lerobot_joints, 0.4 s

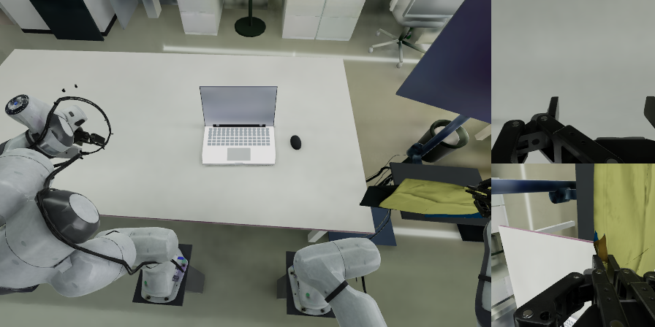R joints 14 -79 -64 -131 -44 114 -119, 235 -748 399, 66 -1 -75, -75 6 -66, 9. L joints 6 -21 35 -139 4 134 37, 387 613 296, 26 0 -97, 1 100 0, 88. Camera -126 -42 1129, 49 3 -87, 7 -100 0
{"right_j1.pos": 13.9, "right_j2.pos": -79.4, "right_j3.pos": -63.6, "right_j4.pos": -131.0, "right_j5.pos": -44.2, "right_j6.pos": 113.5, "right_j7.pos": -119.2, "right_grip.pos": 10, "left_j1.pos": 5.7, "left_j2.pos": -21.1, "left_j3.pos": 34.6, "left_j4.pos": -139.2, "left_j5.pos": 3.6, "left_j6.pos": 133.5, "left_j7.pos": 36.9, "left_grip.pos": 99}

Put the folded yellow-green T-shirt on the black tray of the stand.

{"right_j1.pos": 21.8, "right_j2.pos": -77.0, "right_j3.pos": -66.4, "right_j4.pos": -115.6, "right_j5.pos": -44.0, "right_j6.pos": 109.2, "right_j7.pos": -126.2, "right_grip.pos": 1, "left_j1.pos": 5.7, "left_j2.pos": -21.1, "left_j3.pos": 34.6, "left_j4.pos": -139.2, "left_j5.pos": 3.6, "left_j6.pos": 133.5, "left_j7.pos": 36.9, "left_grip.pos": 100}
